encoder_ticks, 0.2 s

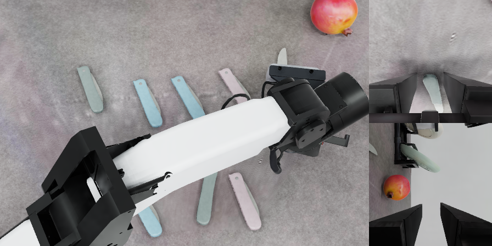R joints -24 100 11 87 -43 90, 344 -319 139, 94 33 -1, 1 0 100, 24. L joints -63 152 137 -58 -18 -45, 308 -187 13, 39 -11 -92, 26 96 0, 35. Camera 2 -15 723, 41 -2 -91, -1 -100 2
1777,3189,2177,3043,1559,3071,24,1335,3782,3604,1393,1839,1541,35

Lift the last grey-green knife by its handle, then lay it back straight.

1777,3189,2177,3043,1559,3071,26,1336,3788,3608,1410,1821,1542,35
